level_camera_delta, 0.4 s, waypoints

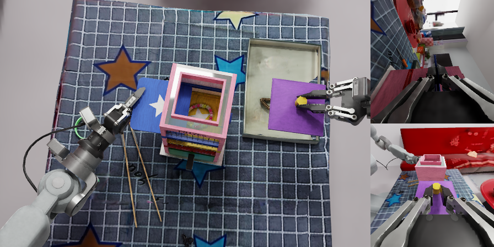R 242 846 282, -90 41 13, 14 0 99, 20. L -102 961 346, 62 0 78, 0 -100 0, 4. Camera 1155, 0 96 27, 100 0 0

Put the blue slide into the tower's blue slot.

R500500500500500500480 L519501496500502500496
